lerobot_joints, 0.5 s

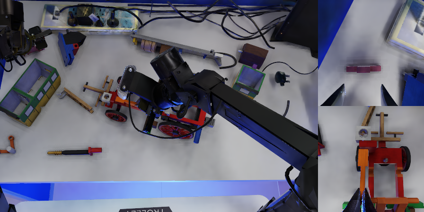R joints 40 97 74 -34 -17 -28, 300 6 131, 18 55 -82, 95 -31 0, 6. L joints 0 116 88 -29 -7 -22, 509 324 71, 49 12 -86, 38 -92 9, 46. Camera -4 10 856, 38 -7 -92, -4 -100 6
{"right_j1.pos": 39.7, "right_j2.pos": 97.4, "right_j3.pos": 74.3, "right_j4.pos": -34.2, "right_j5.pos": -16.8, "right_j6.pos": -28.3, "right_grip.pos": 7, "left_j1.pos": -0.2, "left_j2.pos": 116.5, "left_j3.pos": 87.8, "left_j4.pos": -29.3, "left_j5.pos": -7.0, "left_j6.pos": -21.7, "left_grip.pos": 52}

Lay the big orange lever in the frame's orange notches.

{"right_j1.pos": 40.3, "right_j2.pos": 99.4, "right_j3.pos": 75.5, "right_j4.pos": -35.5, "right_j5.pos": -15.5, "right_j6.pos": -28.8, "right_grip.pos": 0, "left_j1.pos": -0.2, "left_j2.pos": 116.5, "left_j3.pos": 87.8, "left_j4.pos": -29.3, "left_j5.pos": -7.0, "left_j6.pos": -21.7, "left_grip.pos": 53}
